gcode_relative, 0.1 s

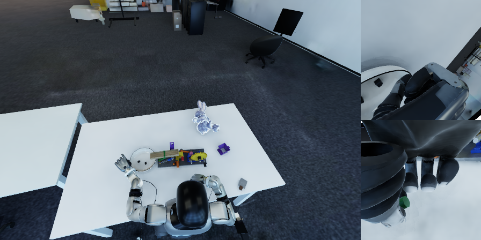R 165 -50 32, -46 33 -82, -58 -81 0, 12, tips 8 -84 132, 7 -108 130, 13 -77 86, 27 -80 86, 39 -82 70. L 357 384 79, 76 13 -63, 42 63 65, 32, tips 7 70 135, 3 116 134, 10 78 86, 25 81 82, 38 84 71. Camera -129 50 1011, 66 -4 -75, -4 -100 2

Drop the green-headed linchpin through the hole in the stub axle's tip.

T1 G91 G1 X-0.2 Y0.0 Z-1.3 A0.0 B0.0 C0.0 S0.0
T2 G91 G1 X0.0 Y0.0 Z0.0 A0.0 B0.0 C0.0 S36.3
